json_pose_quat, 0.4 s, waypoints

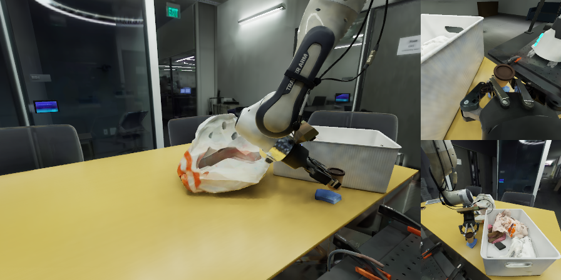R 337 -30 60, -54 -64 -55, -76 64 0, 40. Camera 2 560 341, 86 -45 -25, -46 -89 -1
{"arm": {"position": [0.337, -0.030, 0.060], "rotation": [0.432, 0.371, -0.797, 0.201], "gripper": 0.040}}

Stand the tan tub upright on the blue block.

{"arm": {"position": [0.344, -0.023, 0.036], "rotation": [0.427, 0.378, -0.798, 0.197], "gripper": 0.000}}
